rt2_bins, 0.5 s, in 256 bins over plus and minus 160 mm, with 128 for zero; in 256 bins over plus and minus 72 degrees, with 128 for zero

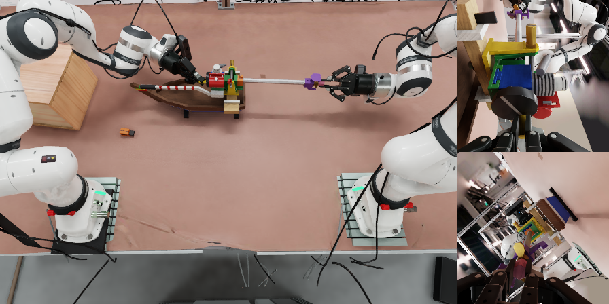R 390 -356 167, 10 99 -5, -69 3 -72, 17. L 407 98 172, -63 -78 4, 2 4 100, 12. Camera -225 8 1027, 37 -1 -93, -2 -100 0

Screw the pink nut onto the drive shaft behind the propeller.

0 128 127 129 128 128 128 254 128 129 128 128 128 128 141
